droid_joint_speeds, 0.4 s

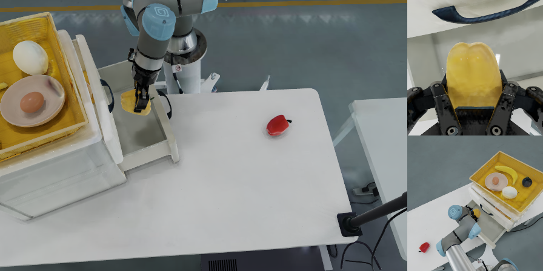R joints 131 -80 -123 -64 68 98, 454 93 213, 28 -25 -93, -82 -56 -10, 63. Camera 841 492 973, -43 -19 -88, -42 91 1

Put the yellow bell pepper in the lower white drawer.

[-0.18, -0.52, -0.29, 0.89, 0.01, -0.19, 0.74]
